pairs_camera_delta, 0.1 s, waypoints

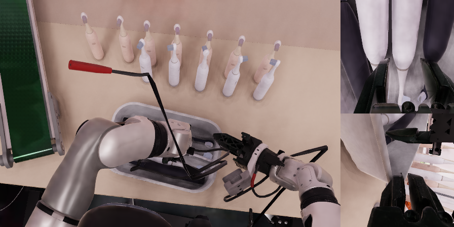R 100 52 917, -79 -38 49, -31 -44 -84, 6. L 17 77 962, 5 22 97, 27 -94 19, 33. Camera 972, 0 -28 -96

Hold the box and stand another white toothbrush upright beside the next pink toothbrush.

R: position x=+2 y=+4 z=+5 rotation rx=-1.8 ry=+2.1 rz=-0.1 grip=+2 | L: position x=-25 y=-2 z=+6 rotation rx=+1.5 ry=-8.5 rz=+0.4 grip=+1
